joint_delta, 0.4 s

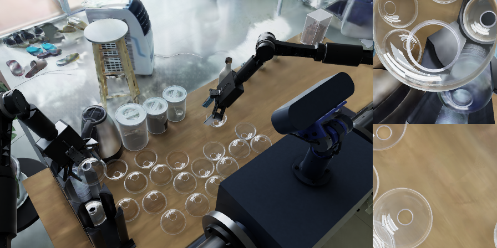R joints -3 32 -97 96 57 -19, 512 -201 208, 32 41 -85, 81 -59 3, 83. L joints -12 50 -62 71 -95 -38, 507 281 287, -1 -26 -97, -22 94 -25, 74. Camera -120 393 1114, 53 -42 -74, -62 -79 0

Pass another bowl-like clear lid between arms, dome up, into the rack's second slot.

R499508503451524469501 L488536503555473539499
